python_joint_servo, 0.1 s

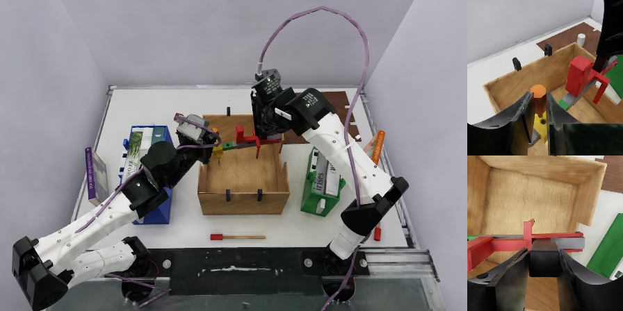R joints 42 98 117 -72 19 24, 316 -80 304, 65 13 -75, 19 -98 0, 26. L joints -47 57 48 9 -12 0, 282 65 318, 83 -56 -1, -56 -83 -1, 14. Camera -162 15 944, 51 -1 -86, -1 -100 0
right.servo_j([0.735, 1.708, 2.048, -1.261, 0.335, 0.420])
right.gripper.move(0.026)
left.servo_j([-0.812, 1.002, 0.838, 0.152, -0.214, 0.005])
left.gripper.move(0.014)

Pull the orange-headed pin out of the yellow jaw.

right.servo_j([0.736, 1.709, 2.050, -1.261, 0.332, 0.421])
right.gripper.move(0.000)
left.servo_j([-0.830, 0.991, 0.879, 0.055, -0.200, 0.047])
left.gripper.move(0.000)
